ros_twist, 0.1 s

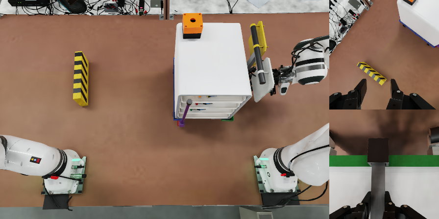R 383 -349 162, 4 94 -35, -100 4 -2, 25. L 308 243 723, 30 1 -95, -73 -64 -24, 45. Camera -98 20 1039, 36 0 -93, -1 -100 -1

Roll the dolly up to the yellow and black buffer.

right_twist: {linear: {x: -0.039, y: 0.121, z: -0.001}, angular: {x: -0.01, y: -0.02, z: -0.16}}
right_gripper: {position: 0.000}
left_twist: {linear: {x: 0.012, y: 0.248, z: -0.110}, angular: {x: -0.24, y: 0.36, z: 1.02}}
left_gripper: {position: 0.050}
